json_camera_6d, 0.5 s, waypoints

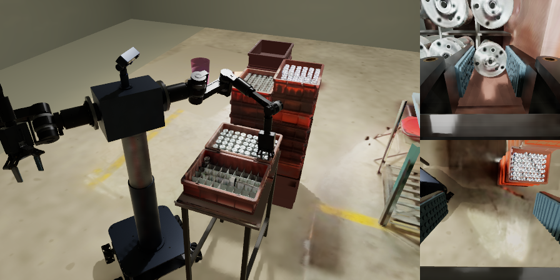R -686 140 1214, 18 93 31, -36 36 -86, 84. L 333 130 1918, 4 83 55, 93 18 -33, 33. Base. Head 45 42. Camera 1279, 0 -83 -56
{"right": {"position": [-0.686, 0.140, 1.214], "rotation": [0.917, -0.038, -0.397, -0.358, 0.358, -0.862], "gripper": 0.084}, "left": {"position": [0.333, 0.130, 1.918], "rotation": [0.374, -0.525, 0.764, 0.927, 0.179, -0.330], "gripper": 0.033}, "base": [0.000, 0.000, 0.000], "head": [0.786, 0.733]}

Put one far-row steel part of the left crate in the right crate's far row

{"right": {"position": [-0.686, 0.140, 1.214], "rotation": [0.917, -0.037, -0.397, -0.358, 0.359, -0.862], "gripper": 0.084}, "left": {"position": [0.329, 0.024, 1.835], "rotation": [0.379, -0.526, 0.761, 0.924, 0.183, -0.335], "gripper": 0.000}, "base": [0.000, 0.000, 0.000], "head": [0.783, 0.732]}
